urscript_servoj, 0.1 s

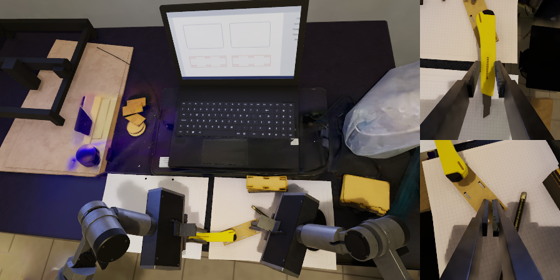R joints 150 -101 -125 -32 54 66 -55, 498 53 19, 14 57 -81, 97 -25 0, 5. L joints -113 -90 115 -92 -33 96 49, 455 177 37, 6 -46 -89, -99 -12 0, 20. Camera 378 28 809, 39 20 -90, 14 -98 -15
servoj([2.6167, -1.7601, -2.1783, -0.5589, 0.9355, 1.1603, -0.9592]) # right
rq_move(241) # right
servoj([-1.9699, -1.5716, 2.0113, -1.6118, -0.5749, 1.6730, 0.8628]) # left
rq_move(200) # left

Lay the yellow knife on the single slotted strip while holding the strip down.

rq_move(243) # right
servoj([-2.0393, -1.5779, 2.0373, -1.5024, -0.6348, 1.6702, 0.9777]) # left
rq_move(231) # left
